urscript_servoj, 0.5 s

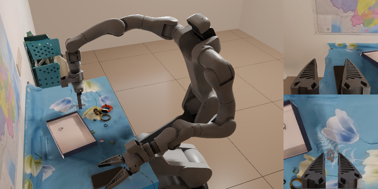R joints 33 -22 -156 -41 156 -66 -7, 432 -334 18, 0 0 -100, -9 -100 0, 58. L joints 91 5 -17 -136 -7 48 -12, 424 336 95, 93 0 -38, 0 -100 0, 119. Base. Camera 525 1131 1060, -27 -78 -56, -94 33 0
servoj([0.5775, -0.3823, -2.7241, -0.7140, 2.7244, -1.1494, -0.1156]) # right
rq_move(132) # right
servoj([1.5919, 0.0902, -0.3001, -2.3670, -0.1230, 0.8351, -0.2067]) # left
rq_move(2) # left
set_base([0.000, 0.000, 0.0000])

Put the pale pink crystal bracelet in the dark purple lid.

servoj([0.5691, -0.3820, -2.7207, -0.7152, 2.7179, -1.1454, -0.1119]) # right
rq_move(127) # right
set_base([0.000, 0.000, 0.0002])
